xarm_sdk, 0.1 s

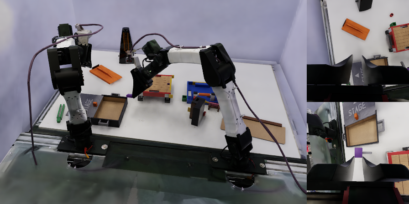R 237 137 116, -21 74 -64, 90 -11 -42, 25. L 347 384 177, 77 -15 -62, -16 -99 4, 29. Camera -714 -79 863, 77 11 -63, 14 -99 0
right.set_servo_cartesian([236.5, 137.2, 116.0, -146.7, -40.3, 60.3])
right.set_gripper_position(235)
left.set_servo_cartesian([347.0, 384.0, 177.0, 176.2, -51.5, -6.2])
left.set_gripper_position(273)

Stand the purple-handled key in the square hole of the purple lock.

right.set_servo_cartesian([234.6, 92.8, 130.8, -141.4, -38.2, 58.8])
right.set_gripper_position(85)
left.set_servo_cartesian([364.5, 356.7, 169.3, 177.5, -56.5, -15.5])
left.set_gripper_position(275)
